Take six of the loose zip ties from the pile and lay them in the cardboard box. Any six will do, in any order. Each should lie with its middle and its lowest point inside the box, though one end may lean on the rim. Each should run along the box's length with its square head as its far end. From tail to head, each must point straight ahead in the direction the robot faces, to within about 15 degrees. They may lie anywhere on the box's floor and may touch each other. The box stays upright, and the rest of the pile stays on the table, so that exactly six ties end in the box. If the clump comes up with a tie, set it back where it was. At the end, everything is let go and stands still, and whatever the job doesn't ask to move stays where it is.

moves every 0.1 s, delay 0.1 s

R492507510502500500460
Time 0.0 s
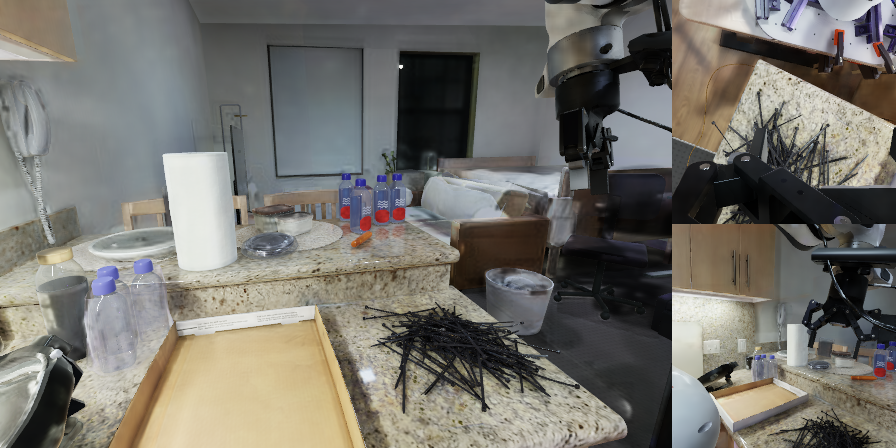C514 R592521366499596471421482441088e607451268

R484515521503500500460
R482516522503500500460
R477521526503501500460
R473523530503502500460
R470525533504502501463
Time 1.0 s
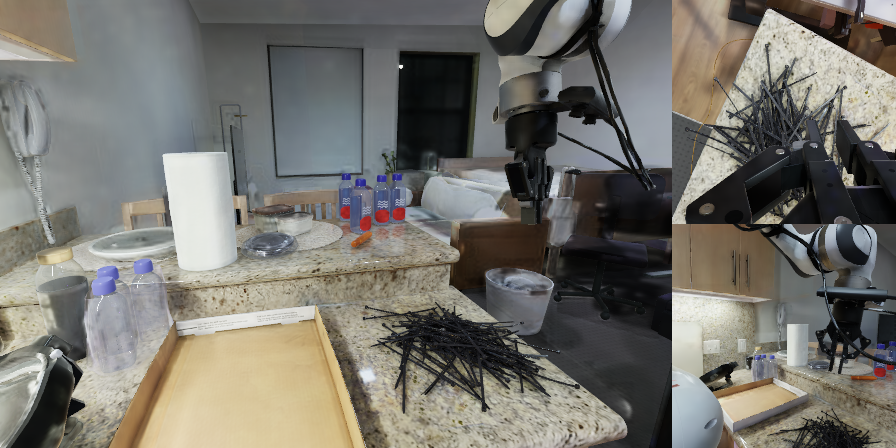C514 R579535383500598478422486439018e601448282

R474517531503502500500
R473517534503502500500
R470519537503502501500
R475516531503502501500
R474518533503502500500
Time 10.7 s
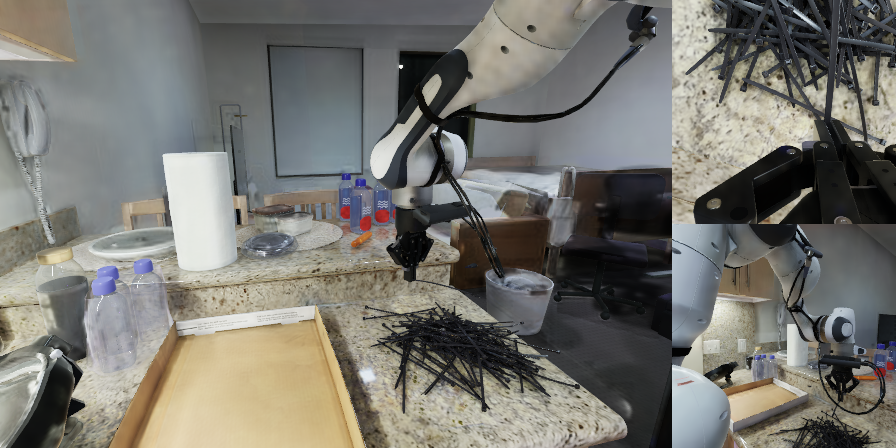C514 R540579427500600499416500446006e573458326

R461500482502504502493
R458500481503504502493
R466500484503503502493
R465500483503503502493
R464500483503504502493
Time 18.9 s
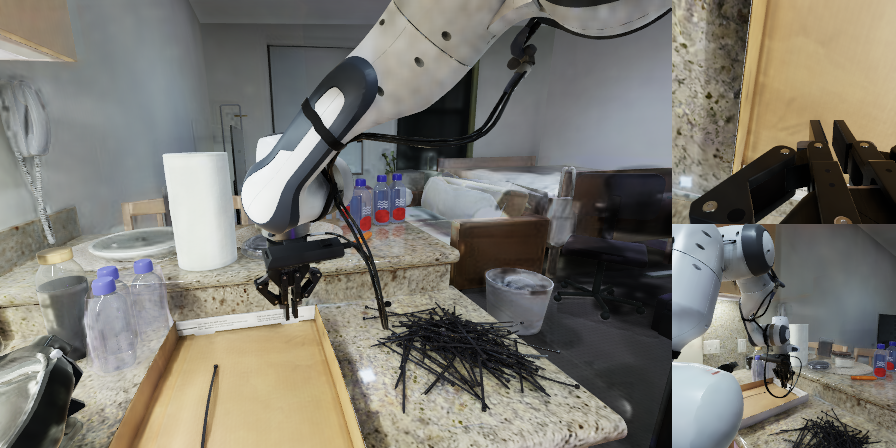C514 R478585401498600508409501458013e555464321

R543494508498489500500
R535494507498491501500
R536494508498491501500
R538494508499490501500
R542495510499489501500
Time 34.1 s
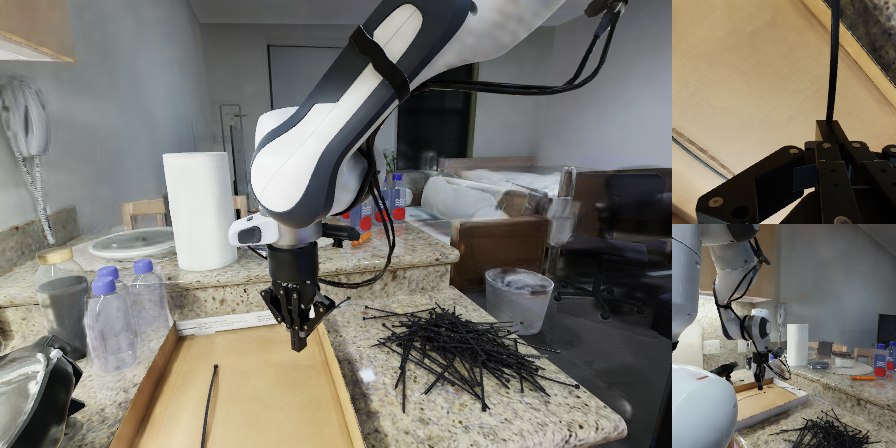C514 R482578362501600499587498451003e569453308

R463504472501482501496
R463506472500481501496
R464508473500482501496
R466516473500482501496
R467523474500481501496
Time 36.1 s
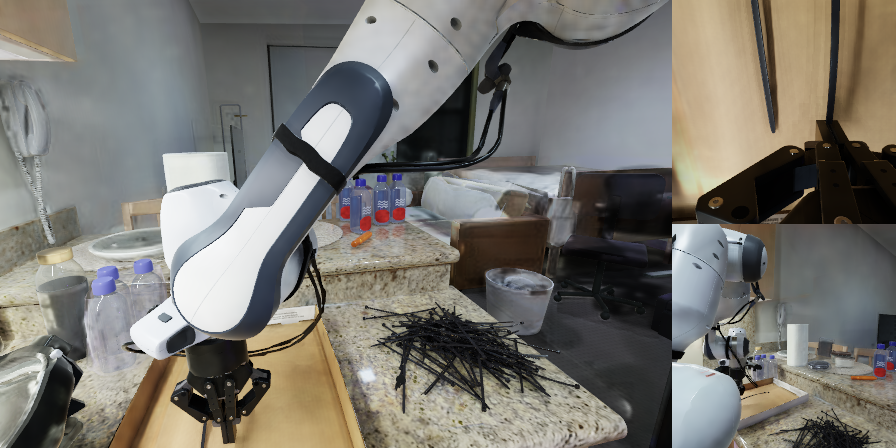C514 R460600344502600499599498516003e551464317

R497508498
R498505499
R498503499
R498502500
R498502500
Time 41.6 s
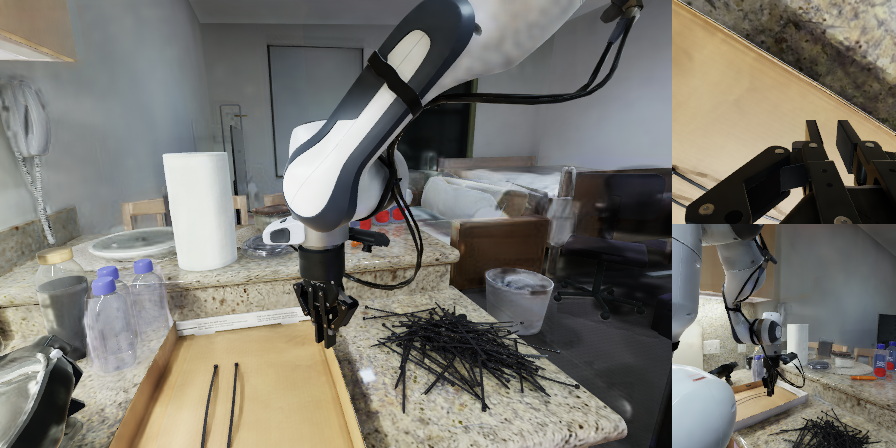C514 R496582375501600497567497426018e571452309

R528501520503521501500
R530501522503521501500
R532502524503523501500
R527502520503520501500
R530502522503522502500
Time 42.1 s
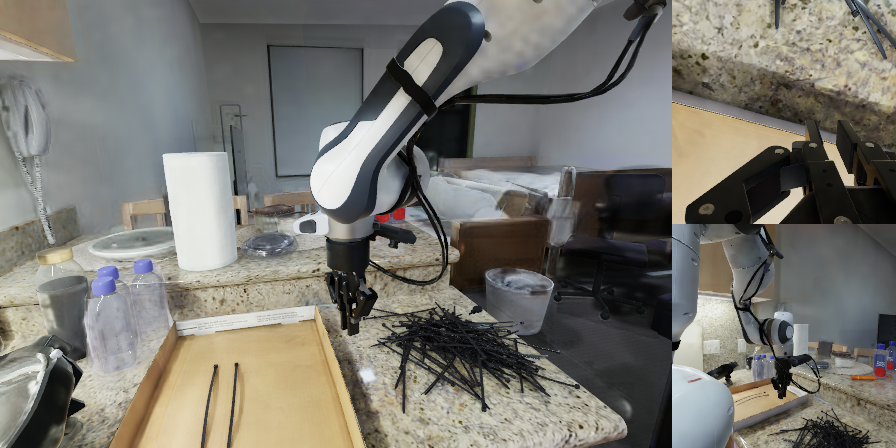C514 R508582384502600497546497411018e574452310

R532502524503523502500
R527502520503520501500
R530501522503521501500
R531502524503523501500
R526502520503520501500
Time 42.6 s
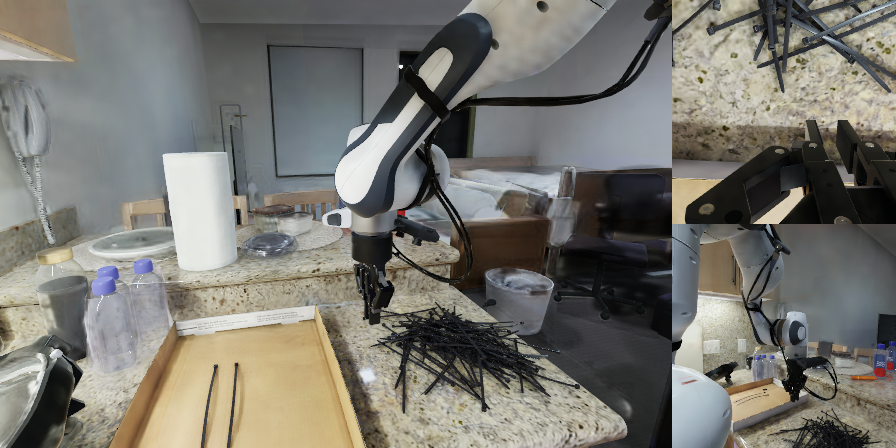C514 R519582392501600498524497403018e576452312

R529502523503522501500
R530502525503524501500
R525502522502521501500
R527503525502521501500
R529503528502523500500
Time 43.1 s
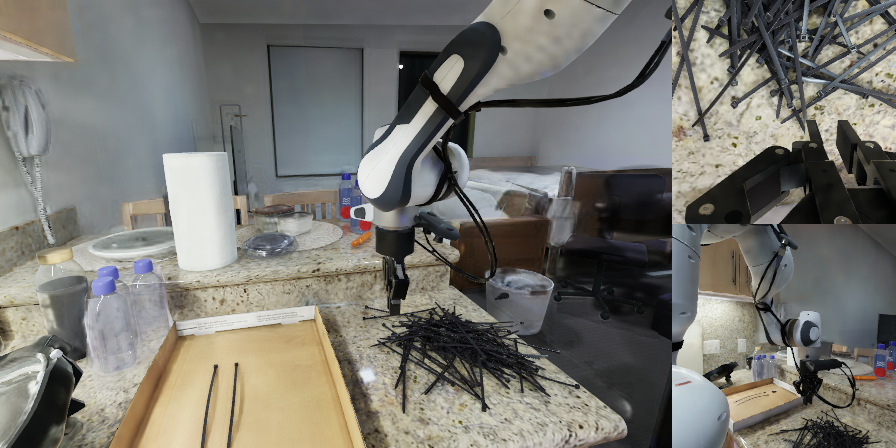C514 R530582400500600498499498400018e578452313

R523503525502520500500
R526504528502522500500
R528506531502523500500
R523507527501520500500
R525509529501521499500
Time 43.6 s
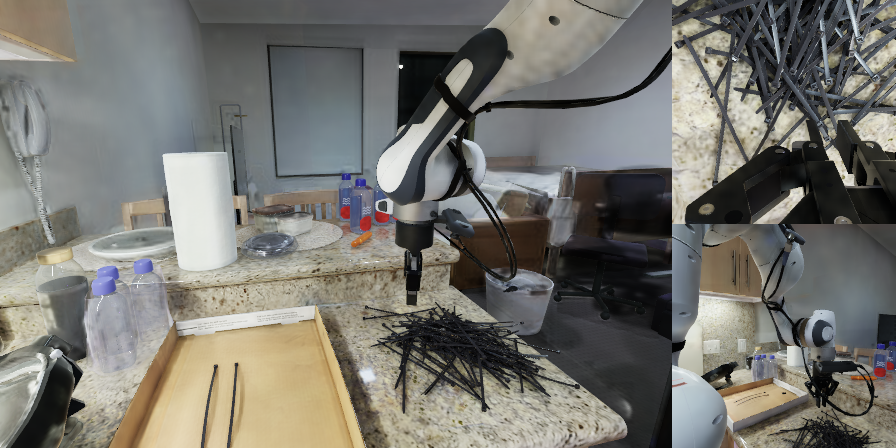C514 R541582409499600499475499403018e580452316

R525510529501522499500
R523510527501521499500
R521511525501520499500
R517512522501518499500
R514512519501517499500
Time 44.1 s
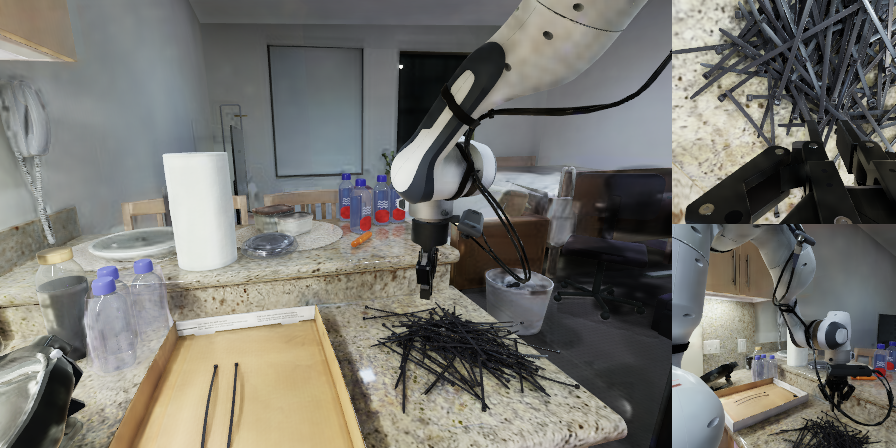C514 R550583416500600499454499411018e580454320

R511512516501515499500
R508511514501512500500
R506510513501512500500
R506510512501513500500
R506511512501515499500
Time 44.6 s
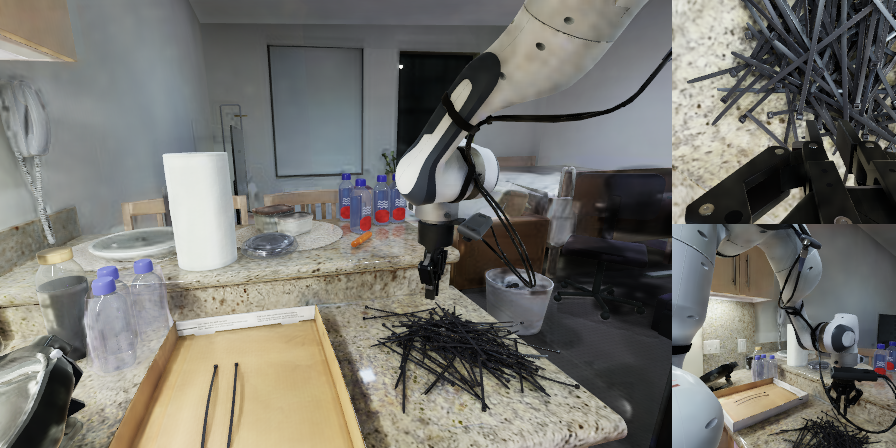C514 R554585419499600499442498418018e579455323

R507511512501515499500
R506511511501514499500
R504510510501510499500
R503508508502507499500
R501507507502505499500
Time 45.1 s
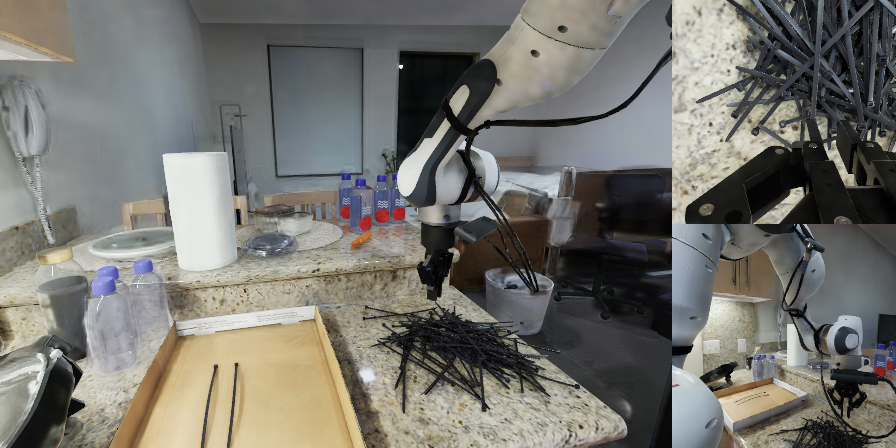C514 R555587421499600498433498426018e579456324

R501506506502504499500
R501506506502503499500
R501506506502503499500
R501505506
R501504504
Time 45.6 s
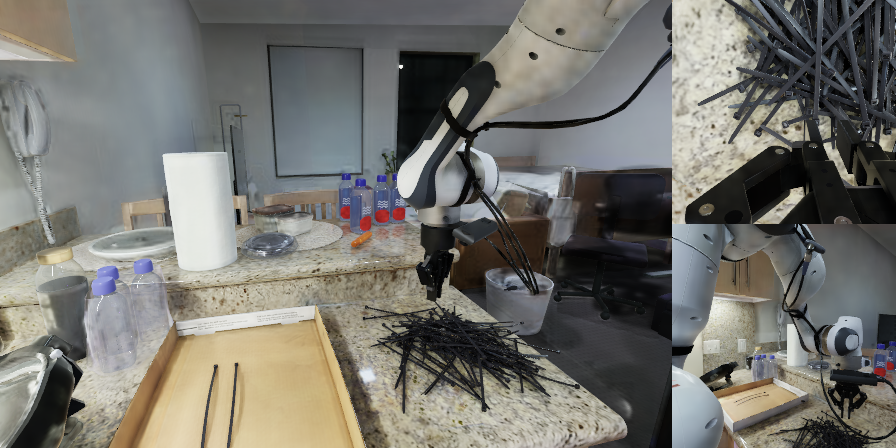C514 R555588422499600499431499428018e579457325

R501502503
R501500502
hold
hold
hold
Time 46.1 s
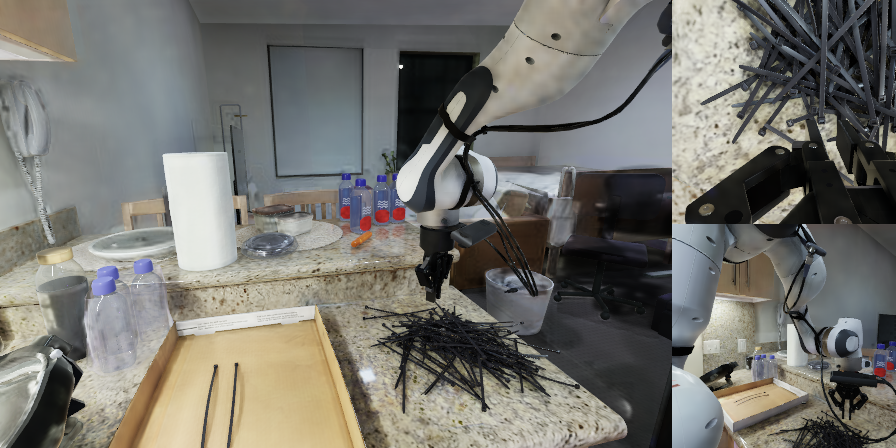C514 R555588423500600500430500429018e578457326

hold
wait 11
R500506497
R499513496
R499513496
R499517497
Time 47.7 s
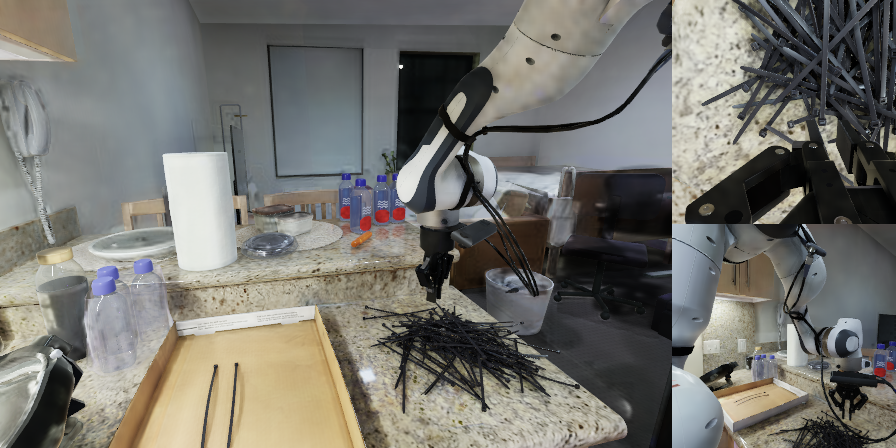C514 R556590422501600499430500428018e578457326

R498518499500499501500
R497518500
R497517500
R496516500
R496515501
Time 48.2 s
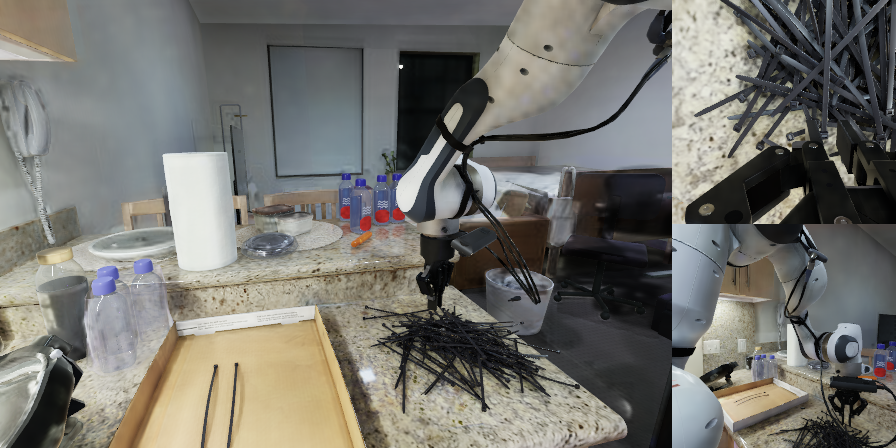C514 R556594422502600499430500428018e577459328

R496514500
R496514500
R496511500
R496508500
R496506500
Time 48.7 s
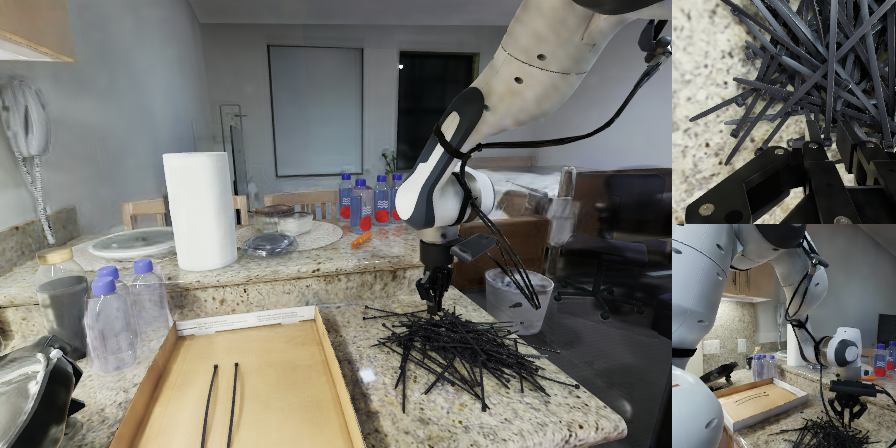C514 R556597422502600499431500428018e576460330

R496505500
R496505500
R496505500
R497505500
R498504500
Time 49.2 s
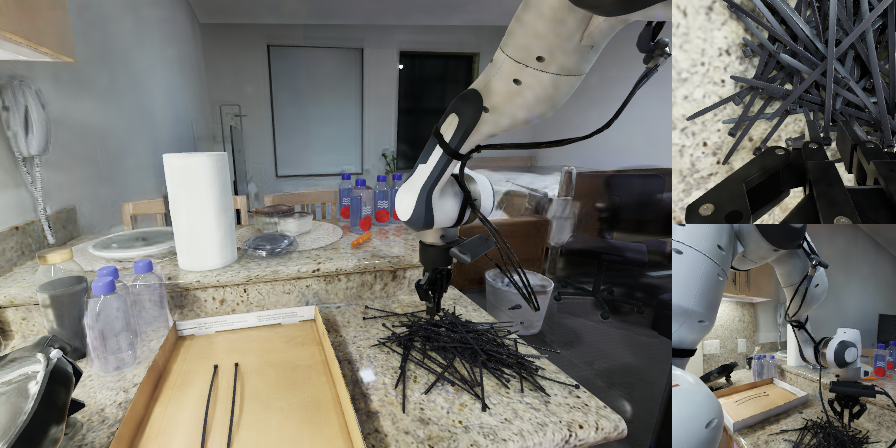C514 R555598422501600499430500428018e576460330

R500502500
hold
hold
hold
hold
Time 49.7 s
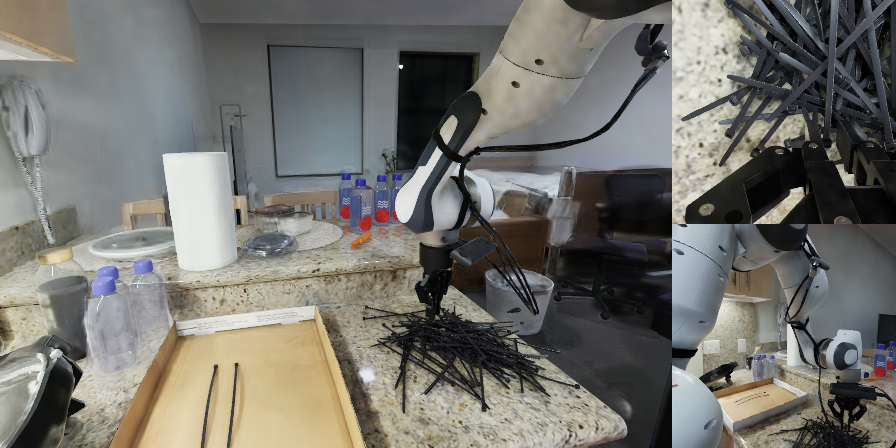C514 R555598422500600499431499428018e576460331

hold
hold
R500499500500499500481
R500499500500499500481
R500499500500500500484
R500499500501500500493
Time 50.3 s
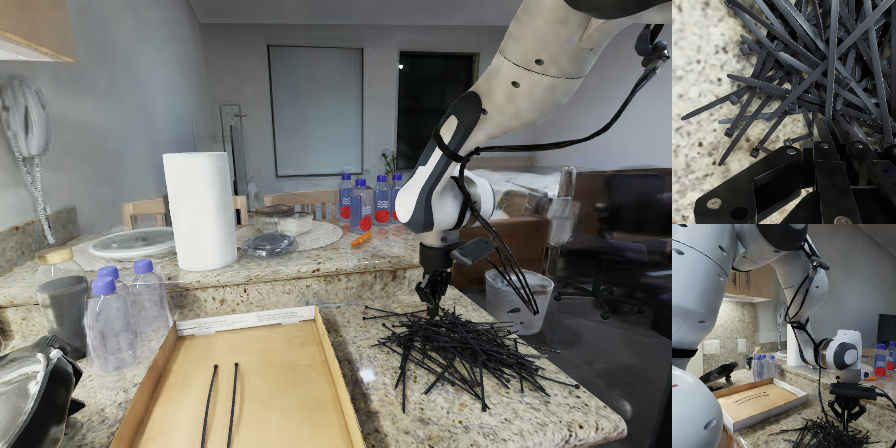C514 R555598422500600499431499427006e576460331

R500499500501500500493
R500499499500500500493
hold
hold
hold
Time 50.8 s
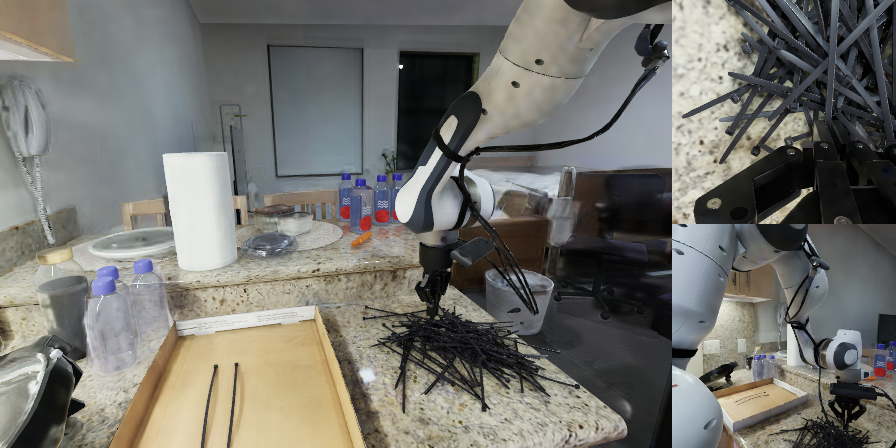C514 R555598422500600500431500427006e576460331

hold
R500491499
R500483499
R500466499
R501452497
R502446497
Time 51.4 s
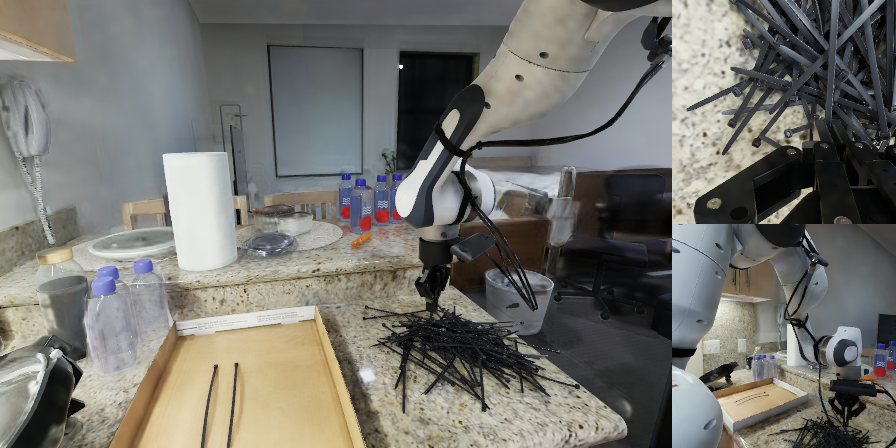C514 R554593422499600500431499427006e578458328

R503445498
R505462499
R506478501499501497493
R507492502499501496493
R507500502499501496493
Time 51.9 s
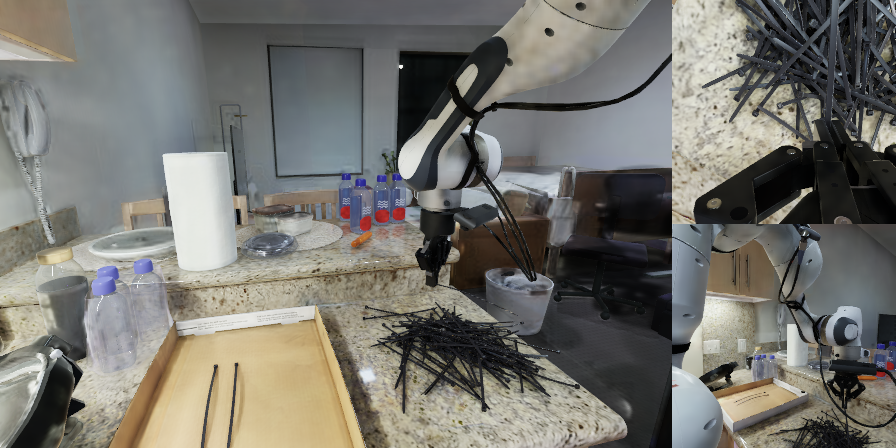C514 R554578421497600501432498426006e581454320

R507502502499501496493
R506502502499502497493
R505501503499502497493
R502501503
R500501504
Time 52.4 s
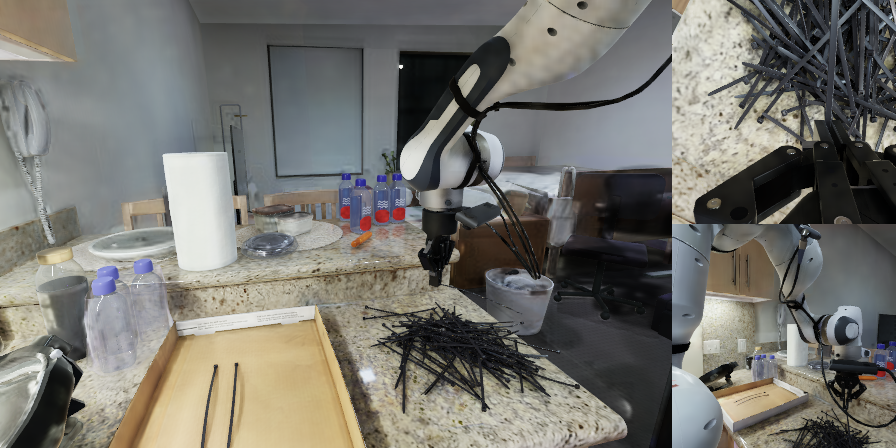C514 R556579421500600500431500427006e581454320

R498501504
R498501503
R498500502
hold
hold
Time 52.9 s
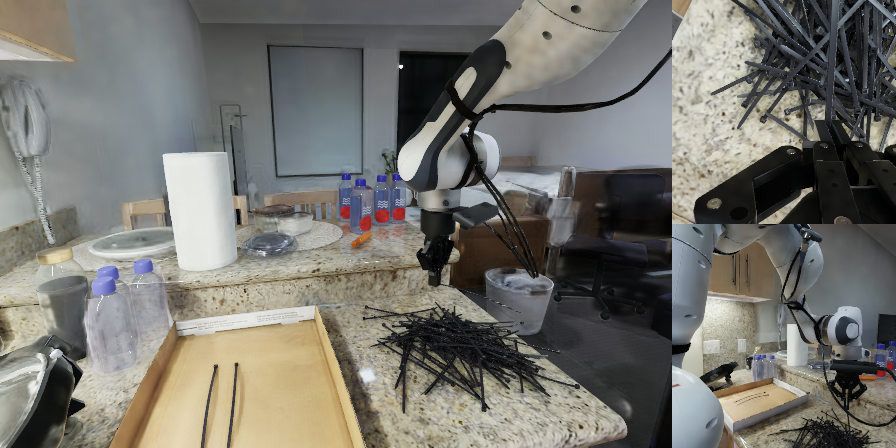C514 R555579422500600500431500428006e580454321

hold
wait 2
R487500493500502500493
R473500487500505500493
R474500487500505500493
R467499484500505500493
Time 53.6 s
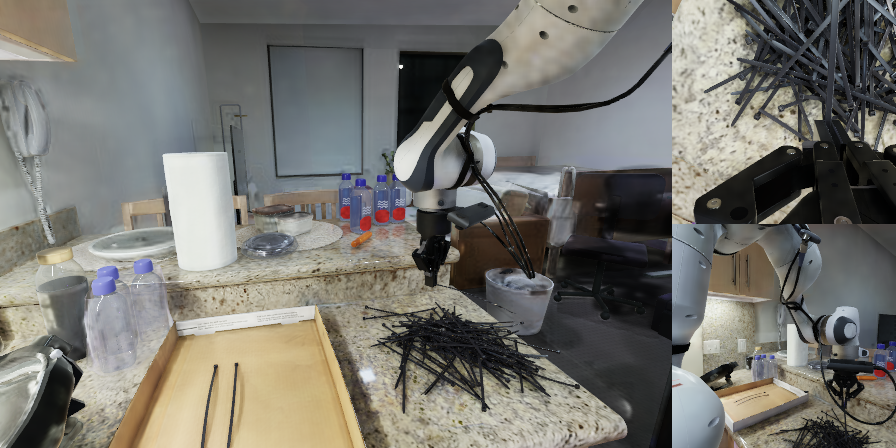C514 R550579420501600500429500430006e579454321

R464499482500506500493
R460499479500506500493
R469499483500505500493
R468498483500505500493
R467498482500506500493
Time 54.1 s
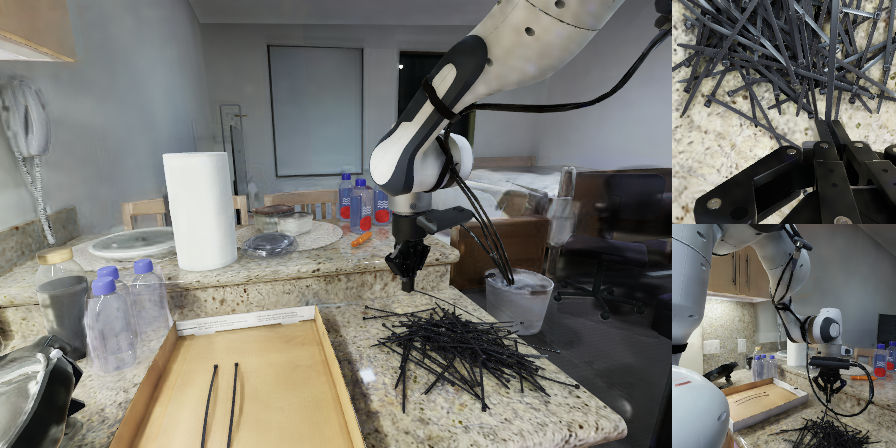C514 R537579415501600499424500435006e576454319

R462498481499506500493
R470498484499504500493
R468498485500505500493
R466499485500505500493
R460500483500506500493
